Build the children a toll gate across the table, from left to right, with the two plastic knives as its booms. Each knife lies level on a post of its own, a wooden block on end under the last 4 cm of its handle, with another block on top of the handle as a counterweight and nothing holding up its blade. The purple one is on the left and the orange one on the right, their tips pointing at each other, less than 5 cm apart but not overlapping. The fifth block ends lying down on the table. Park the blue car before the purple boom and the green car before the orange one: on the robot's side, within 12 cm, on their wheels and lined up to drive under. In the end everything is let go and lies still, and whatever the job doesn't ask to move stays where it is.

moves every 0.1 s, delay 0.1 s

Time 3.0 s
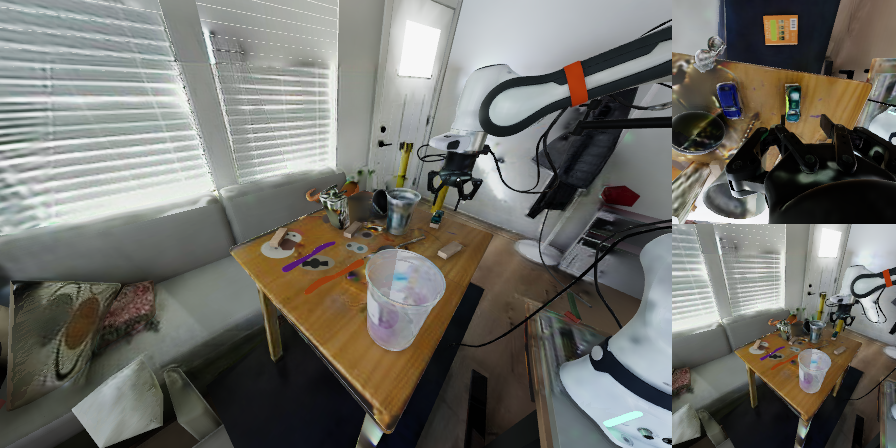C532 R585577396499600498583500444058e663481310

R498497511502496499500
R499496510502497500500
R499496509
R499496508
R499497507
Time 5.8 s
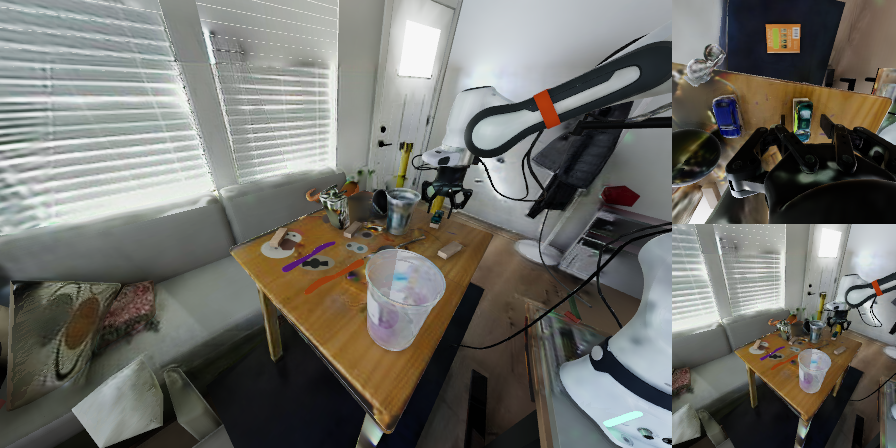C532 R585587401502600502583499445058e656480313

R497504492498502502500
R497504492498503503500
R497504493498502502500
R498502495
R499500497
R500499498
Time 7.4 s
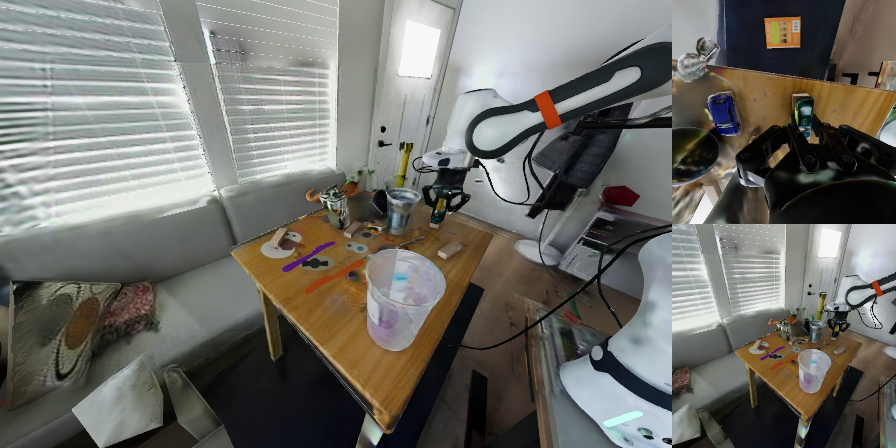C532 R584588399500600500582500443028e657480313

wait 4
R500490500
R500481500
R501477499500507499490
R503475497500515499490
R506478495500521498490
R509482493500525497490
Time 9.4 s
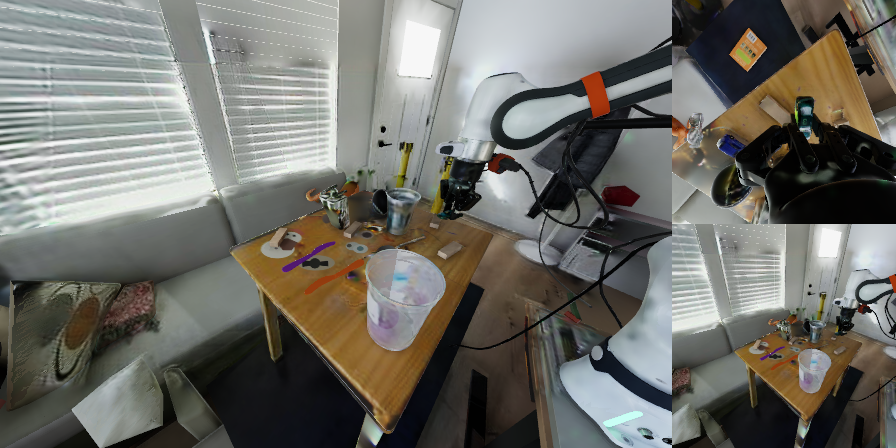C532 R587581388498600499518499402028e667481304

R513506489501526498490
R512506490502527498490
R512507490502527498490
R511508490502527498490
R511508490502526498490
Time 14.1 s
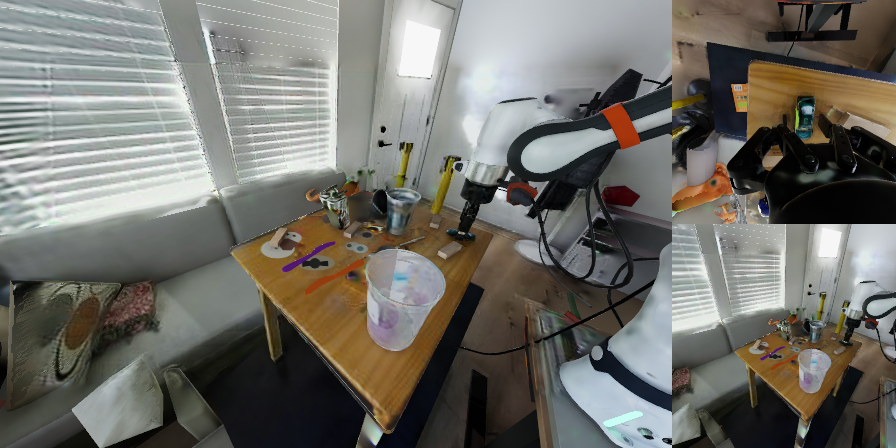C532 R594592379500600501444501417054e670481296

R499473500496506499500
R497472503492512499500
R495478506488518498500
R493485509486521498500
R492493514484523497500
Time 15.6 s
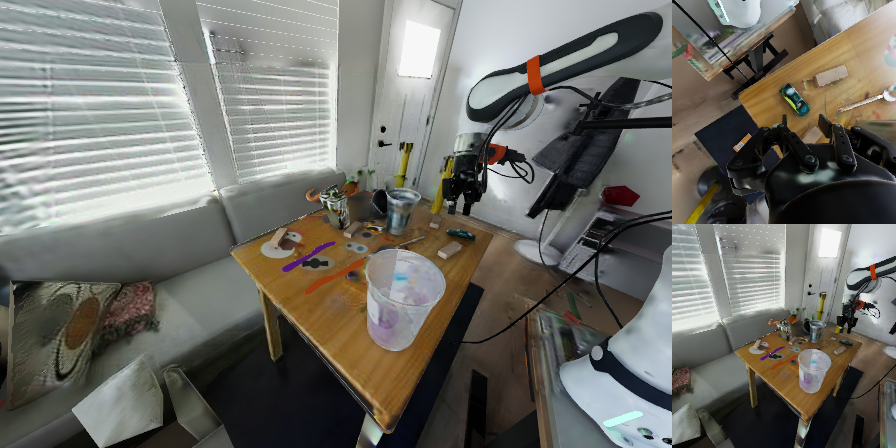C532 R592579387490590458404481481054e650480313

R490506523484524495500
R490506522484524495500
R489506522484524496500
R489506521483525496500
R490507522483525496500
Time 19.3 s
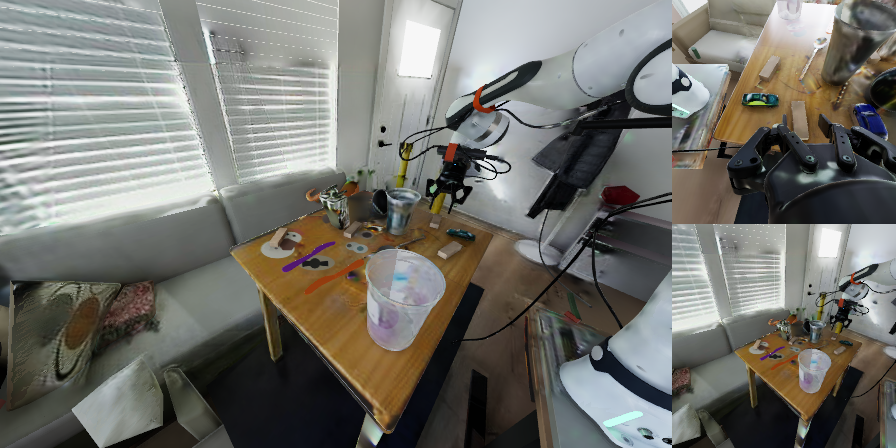C532 R585583401460566437416501554054e631491337

R500520500
R499520500
R499517501
R498515502
R498512502
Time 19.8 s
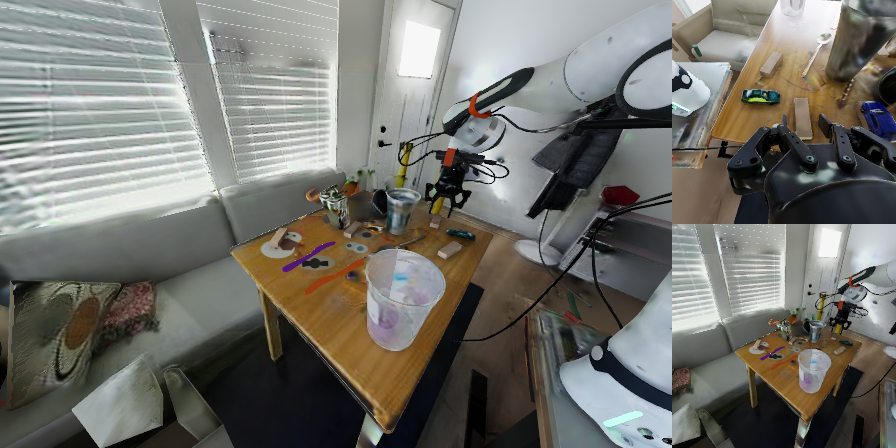C532 R585587400461566436415502553054e630492338

R498511502
R498510502
R498510502
R498509501
R498507500
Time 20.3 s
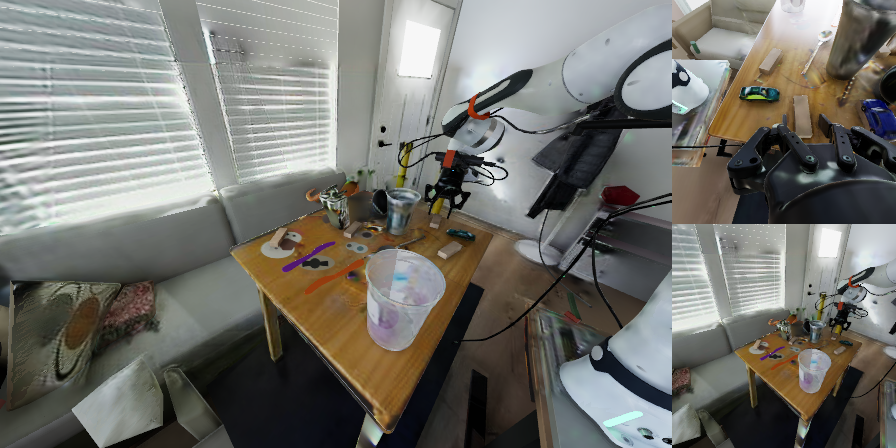C532 R585588401461566436415501553054e629492338

R498504500
hold
hold
hold
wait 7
R501498500500500500460
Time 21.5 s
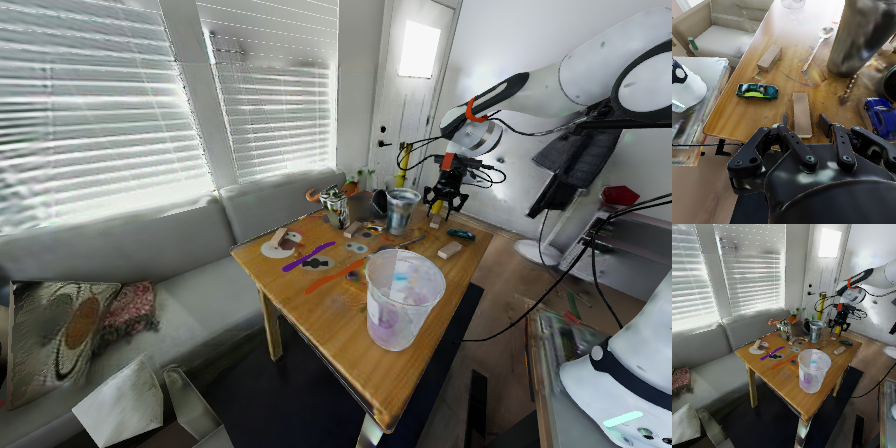C532 R584590401461567436415500552054e629492338

R501498500500500500460
R501498500500500500460
R501498500500500500460
R501498500500500500469
R501499500500500500476
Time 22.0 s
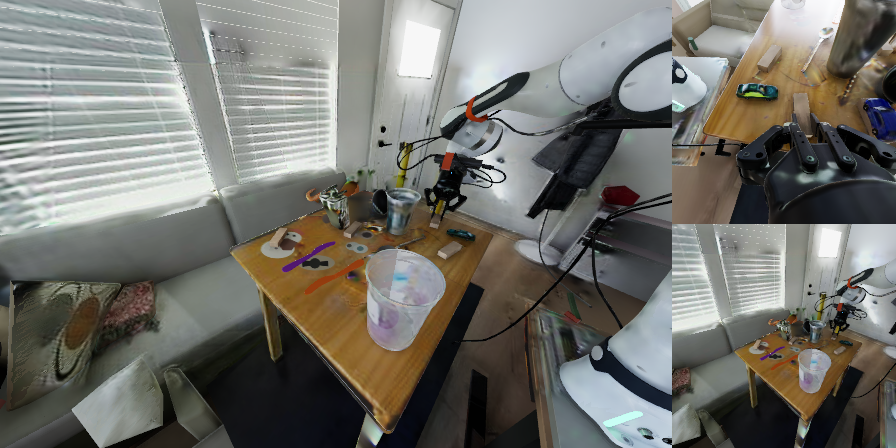C532 R584590401461567436415500552025e629492338

R501499500500500500476
R501500500500500500476
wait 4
R500490499
R500480499
R501471499503498500490
R502465499505496501490
R503471498511491501490
R505480497516487501490
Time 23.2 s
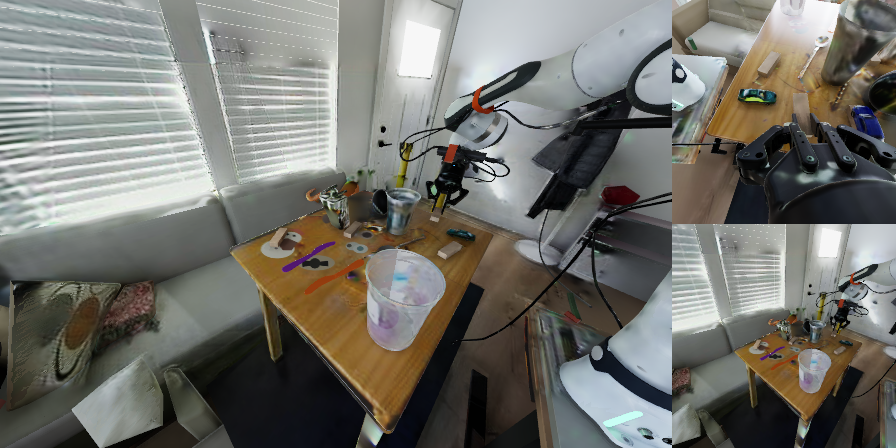C532 R584583402460568439414495551025e631490335

R505490497520484501490
R505497497523483502490
R505500495523483503490
R506501494523483504490
R506500493523483504490
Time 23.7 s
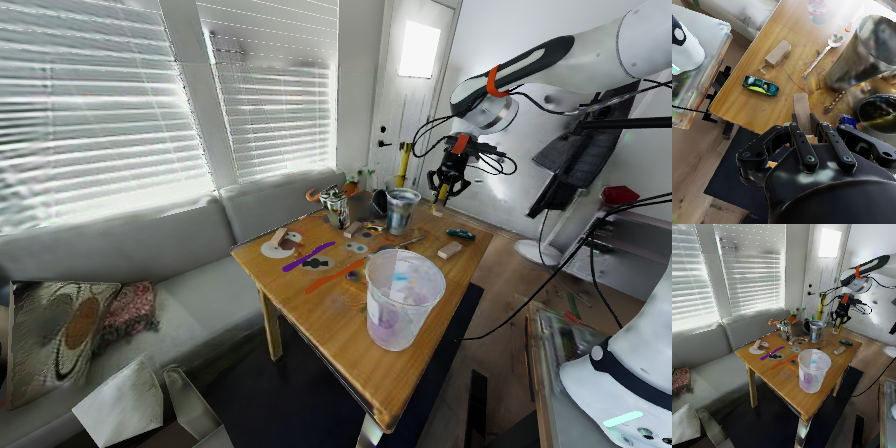C532 R584578403467581451407482532025e637485327

R506499493524482504490
R506498492524482504490
R505497492524482505490
R505497492524482505490
R506498493524482505490
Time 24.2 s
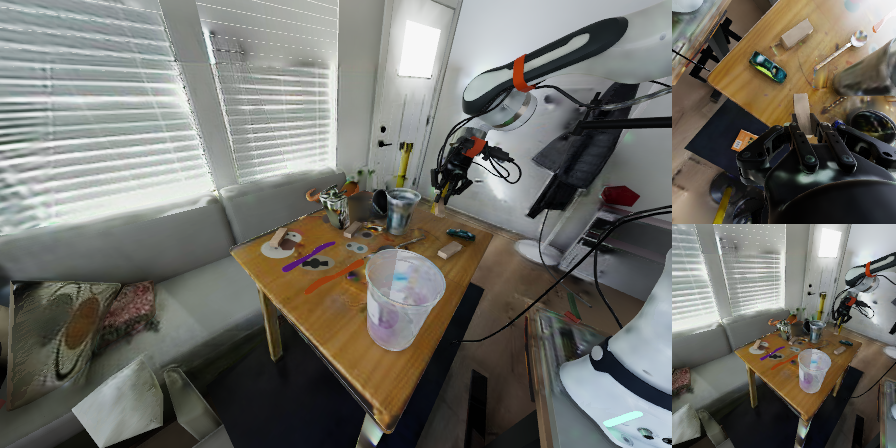C532 R585577403470590469405470506025e647481316

R506498493524482504490
R506498493525482504490
R506498494525482504490
R506497493525482504490
R506497493525482504490
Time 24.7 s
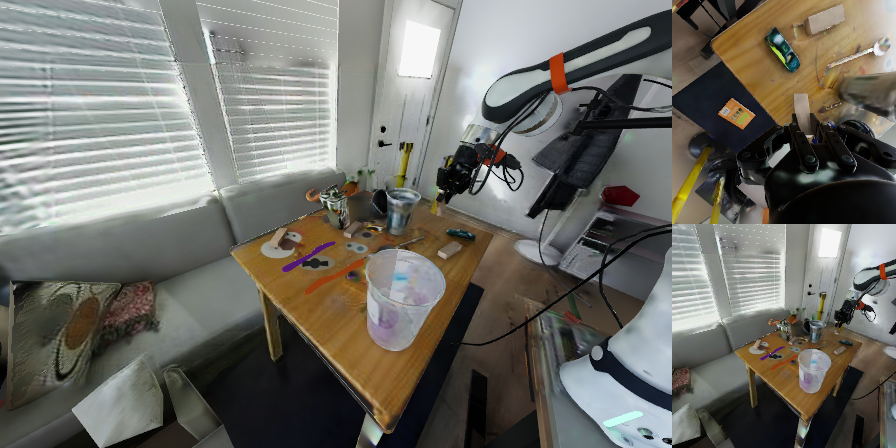C532 R586576403468594490408467477025e658480306

R506497494525482504490
R506497494525482504490
R506497494525482504490
R506498494525482504490
R505498495525482504490
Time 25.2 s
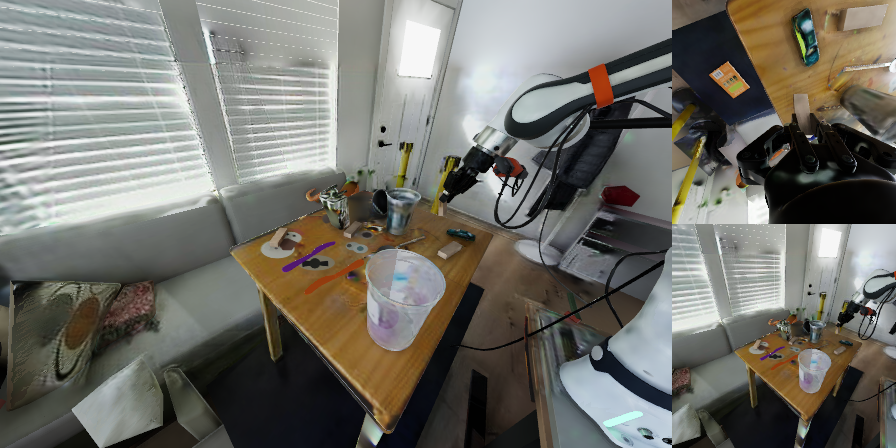C532 R587575403462592511418472451025e669481298

R505498495526482504490
R506499496526481504490
R506500496525481504490
R505500496525481504490
R504503496523483504490
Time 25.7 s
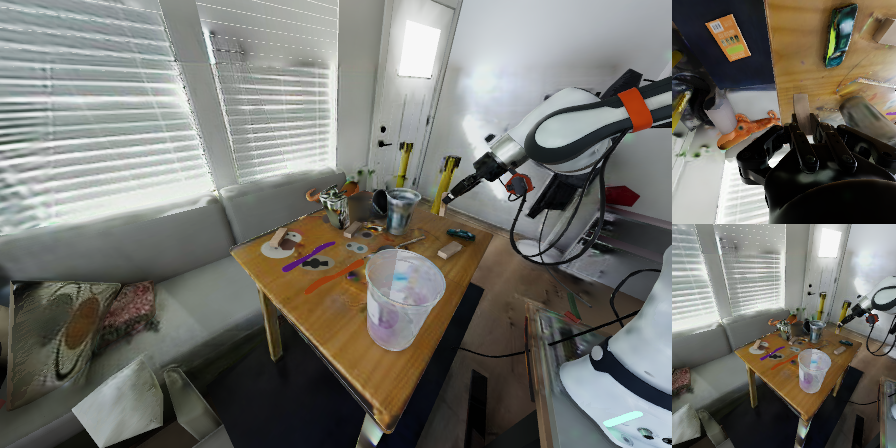C532 R589575403453584528431485429025e679484292

R502506496521484503490
R501504496516489502490
R500504497510492501490
R499503499507495500490
R500504501505497500490
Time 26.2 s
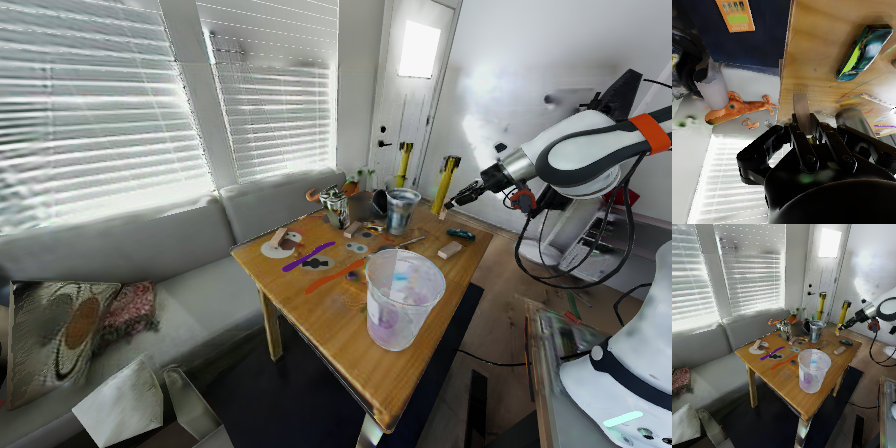C532 R590578402445576536442496419025e687488294

R500505503505498499490
R500507503504498499490
R500505504504498499490
R501503504504498498490
R501501505504498498490
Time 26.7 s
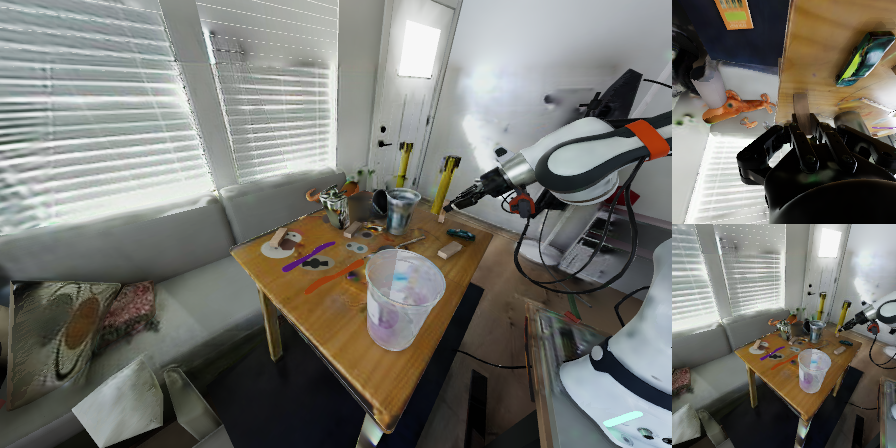C532 R589581401444575536443496418025e688488295

R501500505504498498490
R501500506504499498490
R501499506504499498490
R501500505503499498490
R501501503
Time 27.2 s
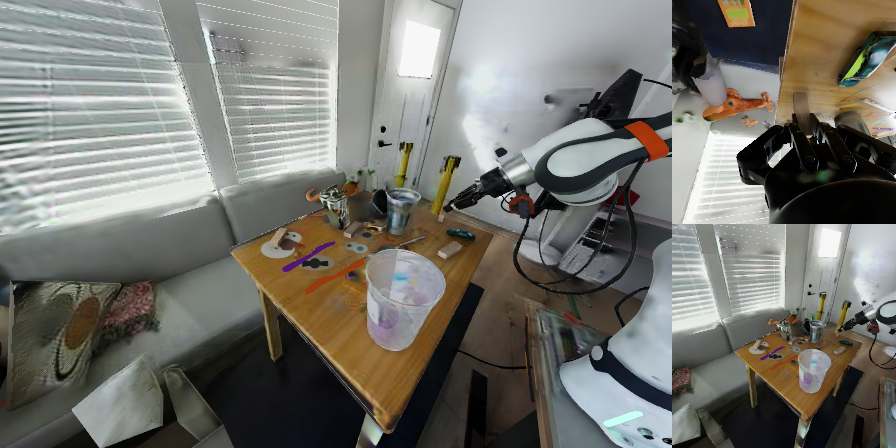C532 R589580402444574537444499417025e688488296

R501501502
R501500502
hold
hold
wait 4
R500499501500500500534
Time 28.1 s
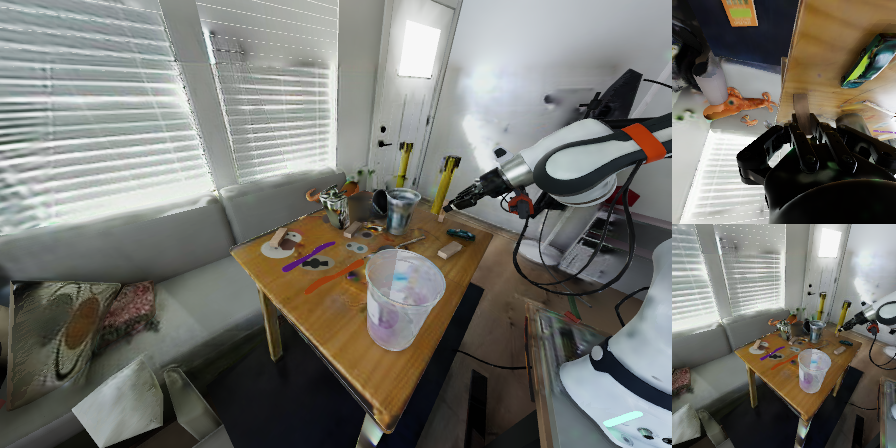C532 R590581402445574538444500417025e687488296

R500499501500500500534
R500500500500500500534
R500500500499500500524
R500501499499500500516
R500501499499500500507
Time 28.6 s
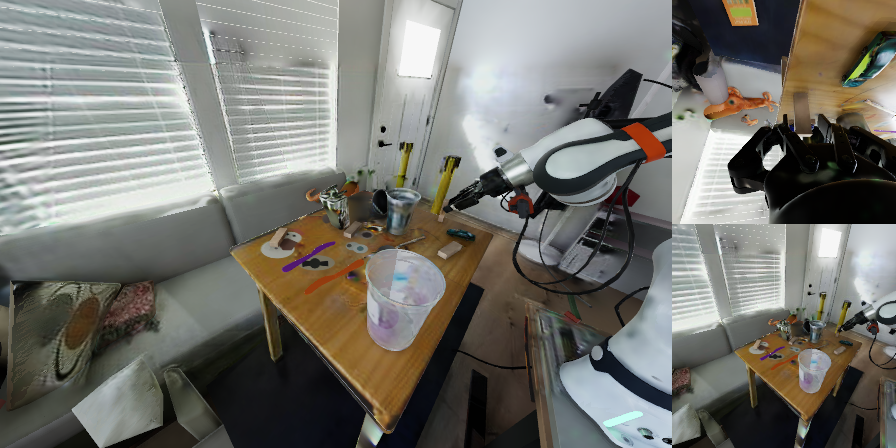C532 R590580402445574538444500417055e687488296

hold
hold
hold
hold
hold
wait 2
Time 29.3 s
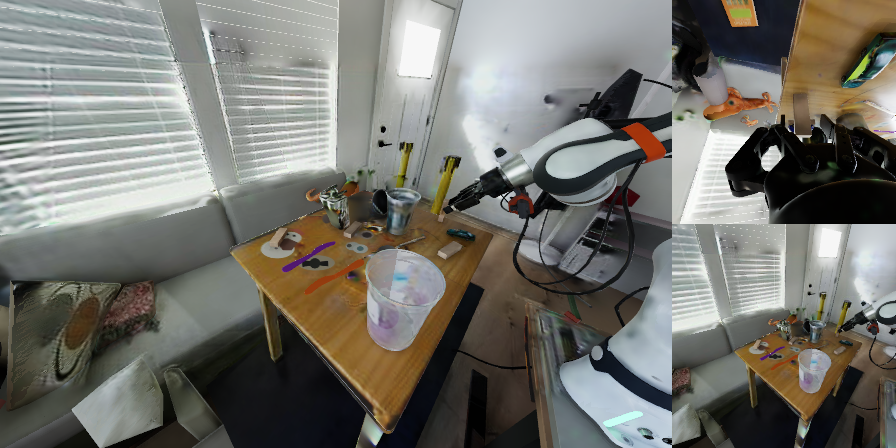C532 R590581402445574537444500417058e687488296

R506491496
R512483492
R512474492501494498500
R510467492502488496500
R502467496503481495500
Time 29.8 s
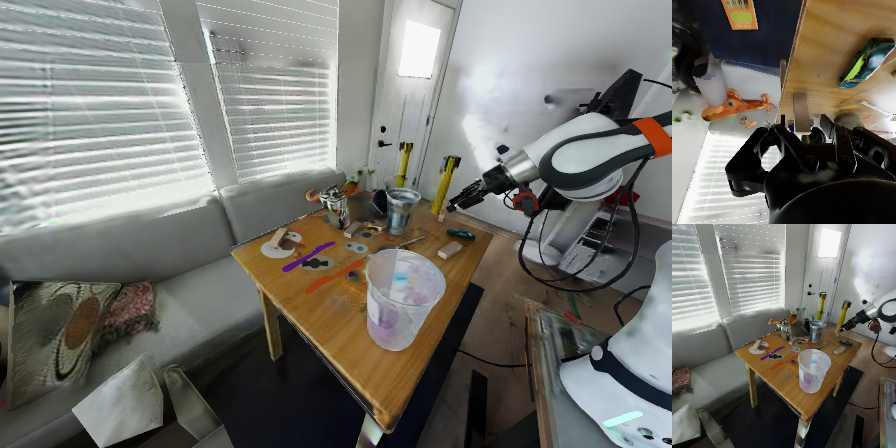C532 R592578401445576535447500415058e689489293

R494471501504477494500
R488477506504475493500
R482483509503474492500
R478488511503473491500
R477491514503473491500
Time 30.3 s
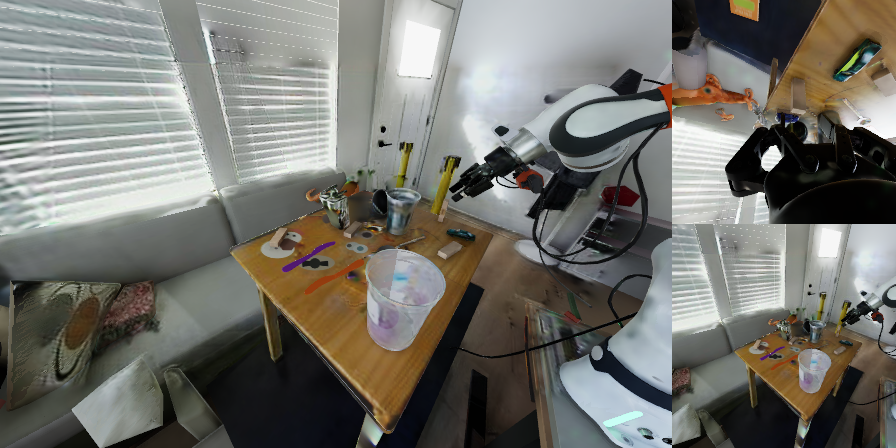C532 R590569401443580521473505404058e693491295

R476495516503473490500
R476497518504473490500
R476499519504474490500
R476501519504474490500
R476503518503474490500
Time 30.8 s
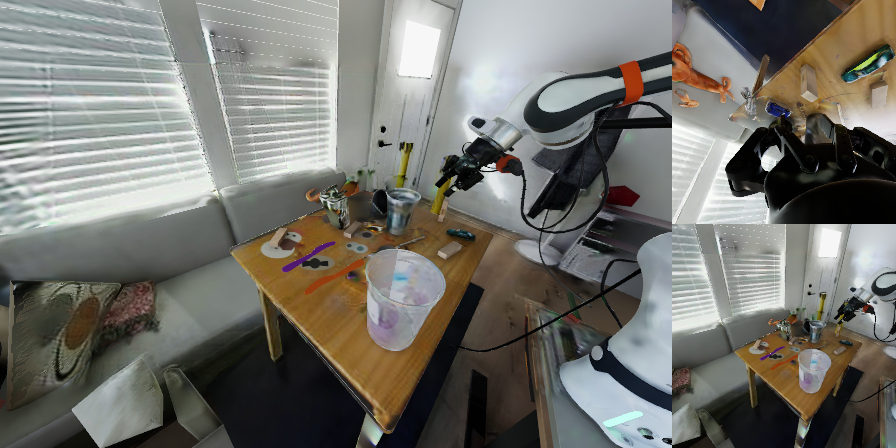C532 R582568405448585504507509401058e688489310

R475504518503473490500
R474504517503473491500
R473504517503473492500
R473504517503474492500
R473504517503474491500
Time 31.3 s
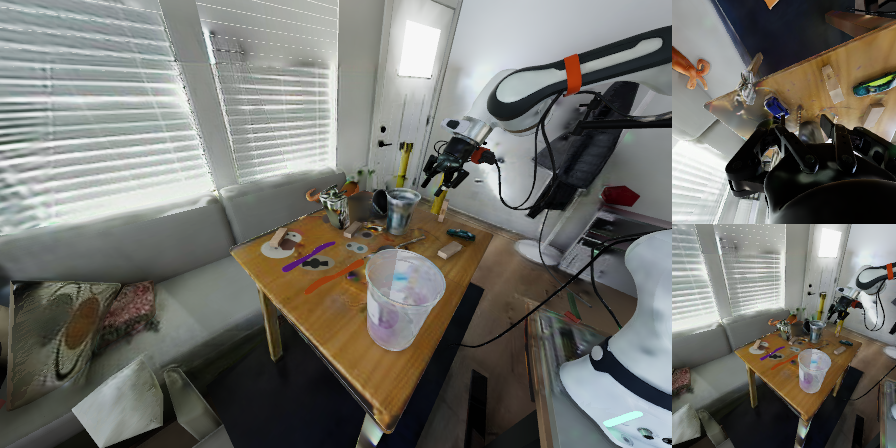C532 R575571410459591491541509409058e674486323

R474504516503474491500
R474502516504474491500
R475500514504475492500
R478499512503477494500
R482502510501481496500
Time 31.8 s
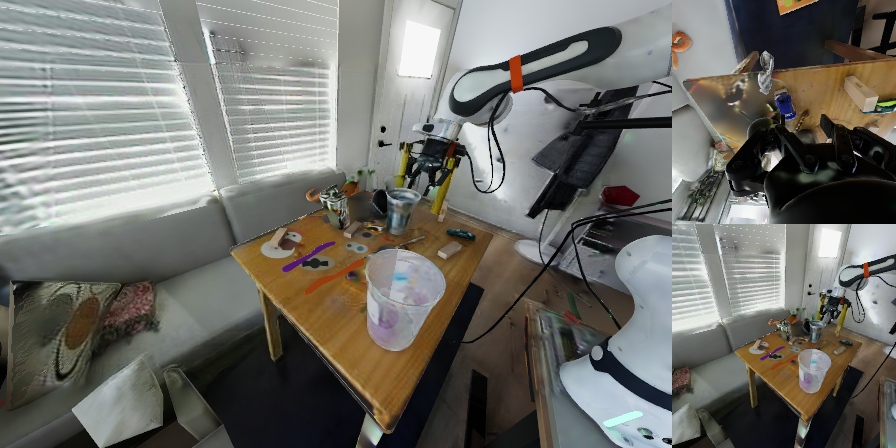C532 R568574416476596484568505427058e656486332

R486503506499487499500
R487505505497489501500
R487505504497489501500
R485504504498488501500
R483504504498488500500
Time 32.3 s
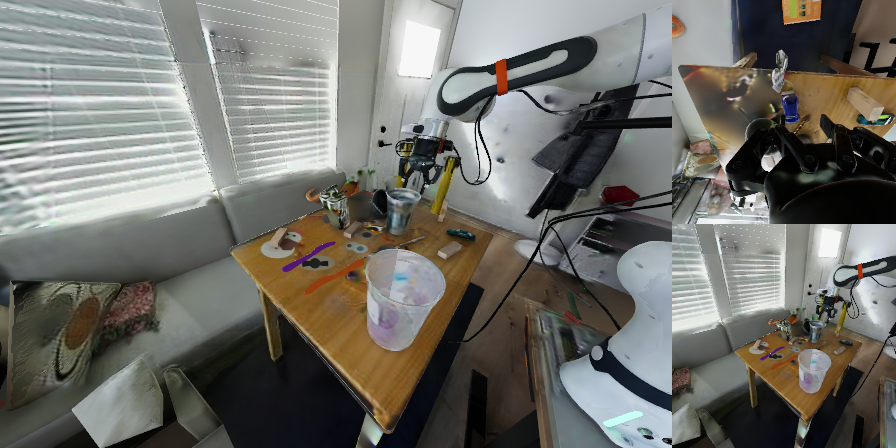C532 R566575418485597482579501438058e654490340

R482504503498488500500
R484503502498490501500
R486502501498493502500
R489501500498496503500
R491500500499497503500
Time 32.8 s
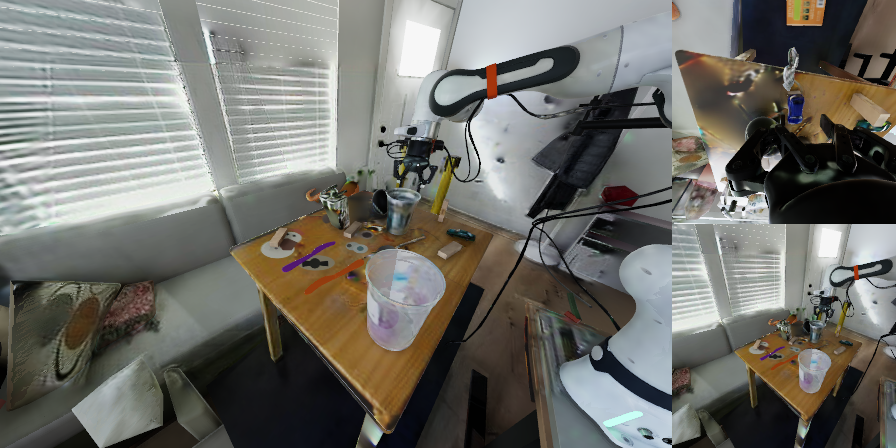C532 R563576420489597481584499446058e653494346

R492500499499498502500
R492500499499498502500
R492500499
R494500499
R497500499
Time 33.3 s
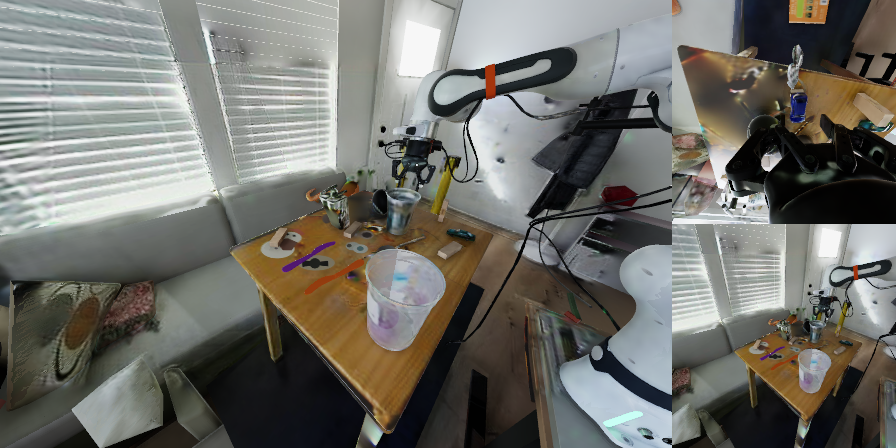C532 R561576420488597480585500448058e653495348

hold
hold
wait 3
R501509499
R501516499
R501522498
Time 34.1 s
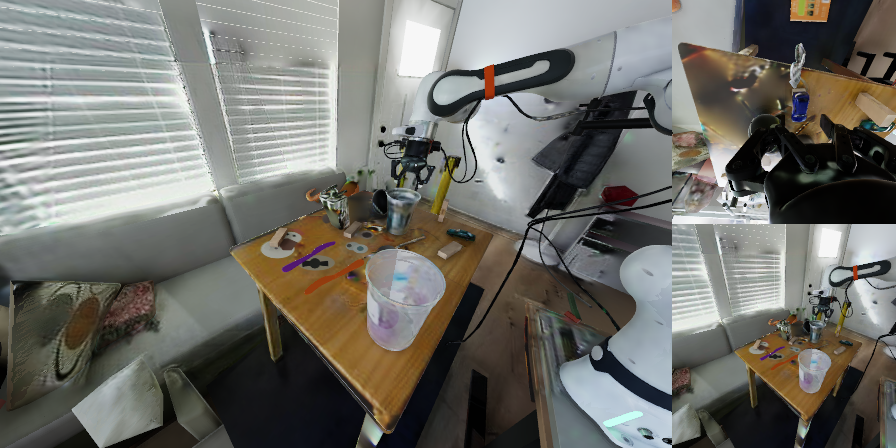C532 R561576420487597479586500448058e653496349

R500524498
R499520499
R499518501
R499516501
R499515502
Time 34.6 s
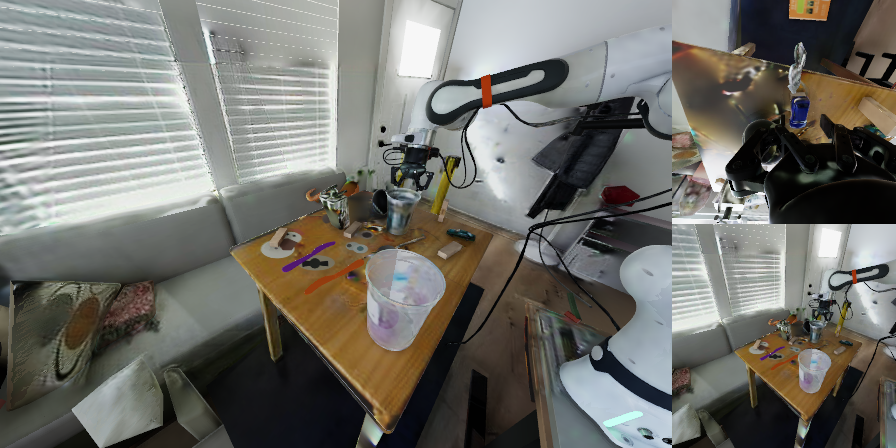C532 R562582419488597478586499449058e654497350

R499516501
R498516501
R498516501
R498513501
R498511501
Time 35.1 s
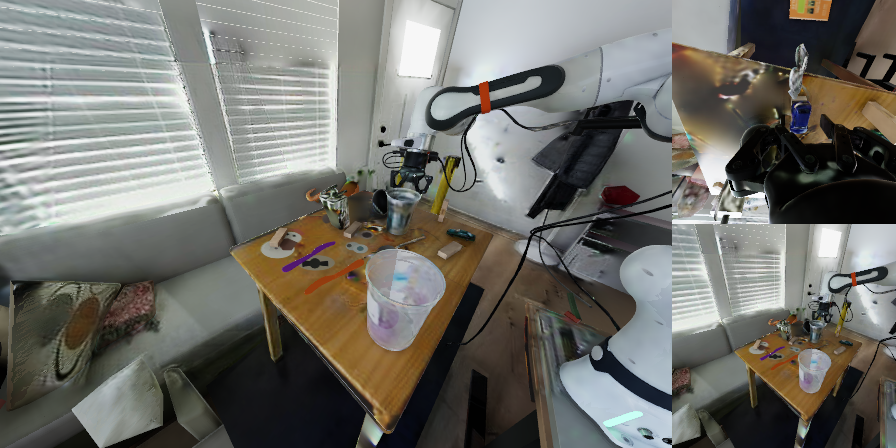C532 R562585419488597478586499450058e654498351

R498508501
R498507501
R498506501
R498506501
R499506500
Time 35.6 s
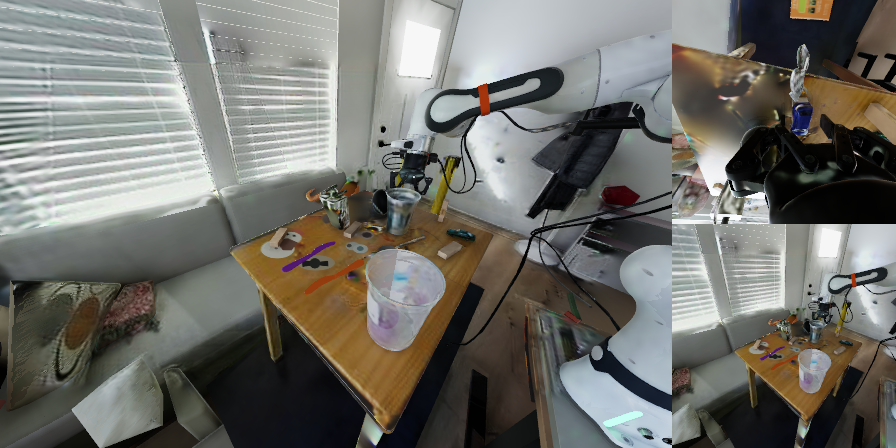C532 R561586419487597478586500449058e655499352

R500504500
hold
hold
R502498500
R502498500
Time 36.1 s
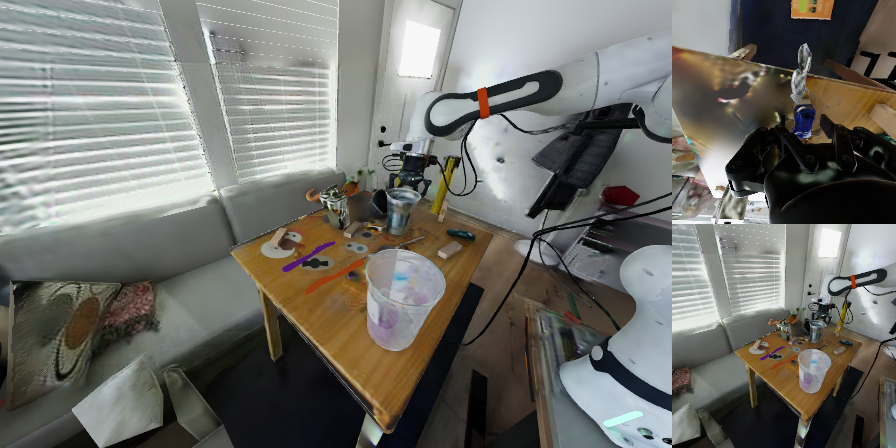C532 R561588419487597479585500448058e655499352

R502498500
R502499500
hold
hold
hold
hold
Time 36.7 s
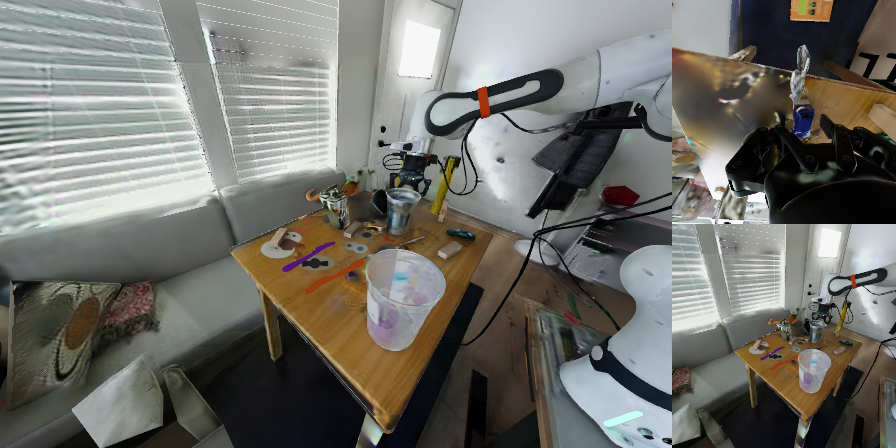C532 R561587419488597480585500448058e654498351

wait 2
R500499500500500500460
R500499500500499500460
R500499500500499500460
R500499500500499500460
R500499500500500500464
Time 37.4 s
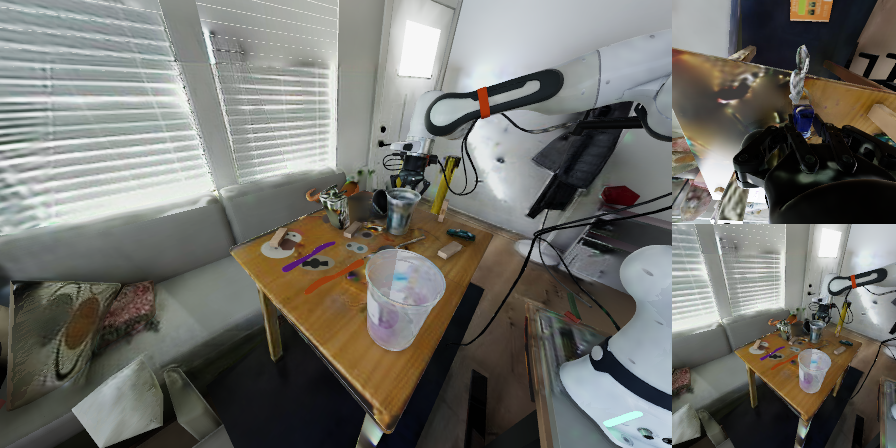C532 R561587419488597480585500448033e654498351

R500499500500500500470
R500499500500500500470
R500499500500500500470
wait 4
R500490499
R500480499
R510468491499507500490
R520459483499515501490
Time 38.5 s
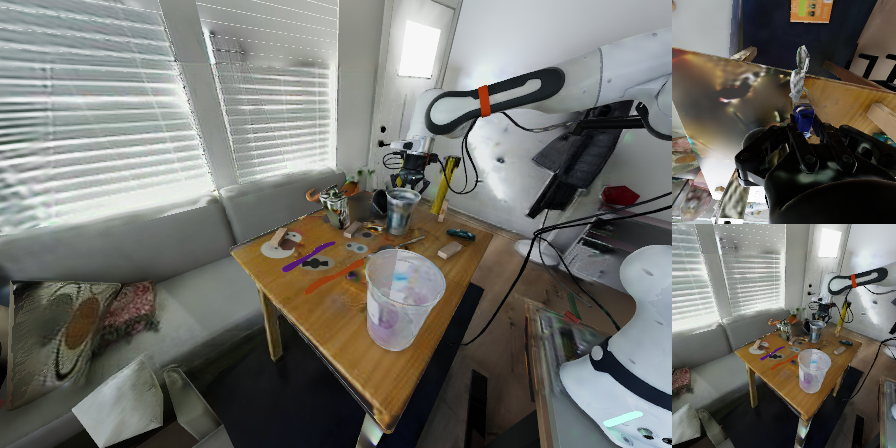C532 R561586419488597480585500448030e655497349

R532457474498523501490
R539462470499525499490
R534479473500521497490
R530490476501519496490
R519499481500515497490
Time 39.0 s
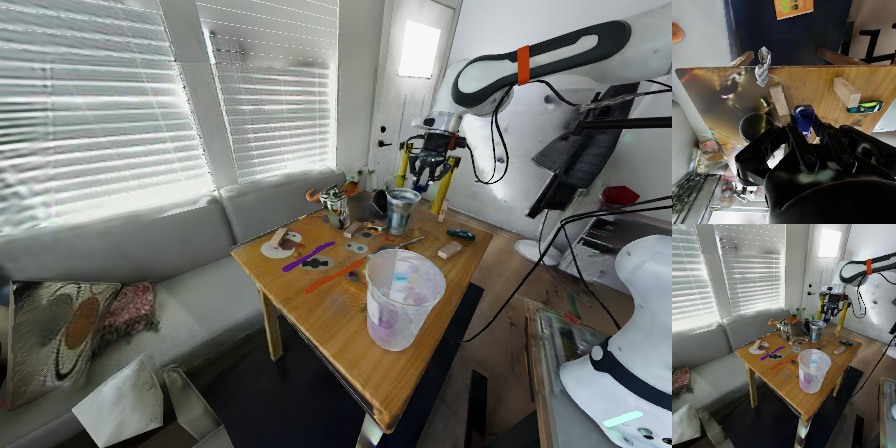C532 R571569412481597483571501430030e659487332

R520494479500518499490
R516489482499517502490
R518482476500519504490
R519477470501521505490
R516476469501519506490
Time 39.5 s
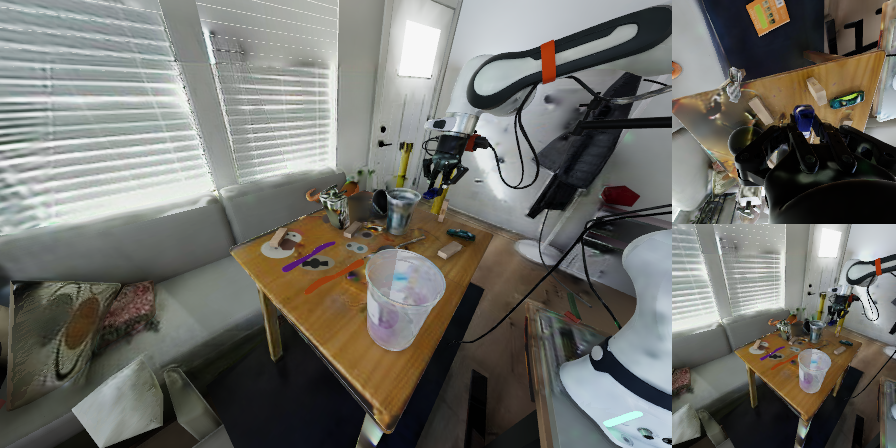C532 R580569405486598486555496417030e663483321

R512477462501520507490
R509480457502521508490
R507485459502519507490
R503491456503519506490
R499495454503521506490
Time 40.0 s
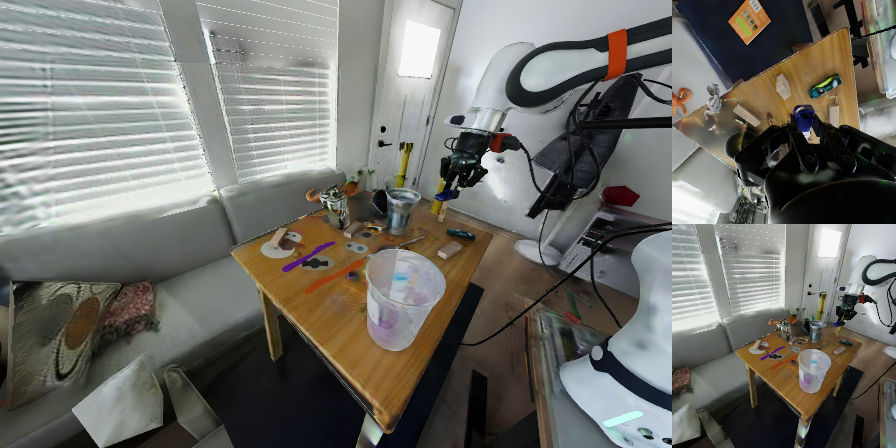C532 R584566392482598490533496406030e679485313

R498497459503519505490
R495501459503520505490
R493503459503521504490
R494503465504519504490
R492505464504520504490
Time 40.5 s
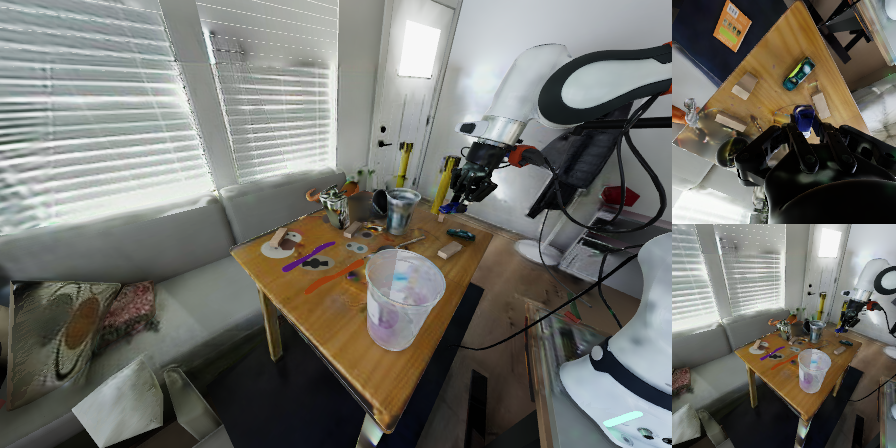C532 R582569376480598495510497401030e688488304

R490507464504522504490
R491506468504520504490
R491507467504521504490
R490508466503522504490
R491505470503520504490
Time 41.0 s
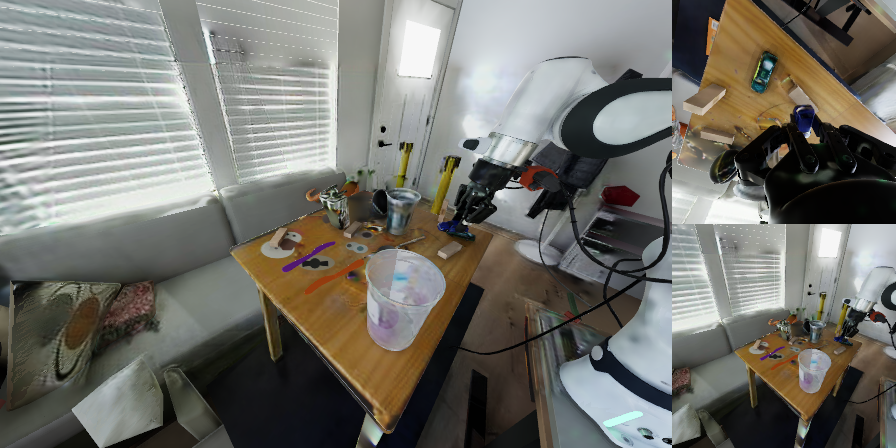C532 R578576363480598501486498401030e690489297

R490507468503520504490
R488507466503522504490
R489506469502520505490
R489506470502519505490
R490506475502518505490
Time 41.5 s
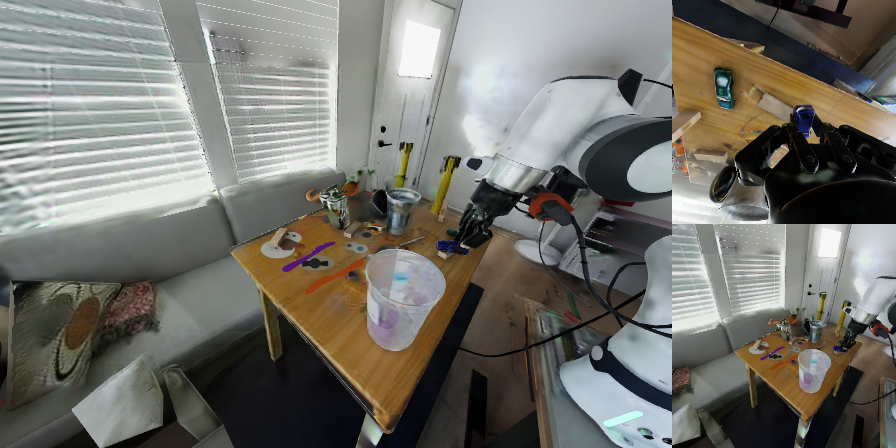C532 R574583350482598508463501407030e689489291

R491504479502517505490
R492503482501515505490
R493499488501511504490
R495499494501508504490
R495499498501506504490
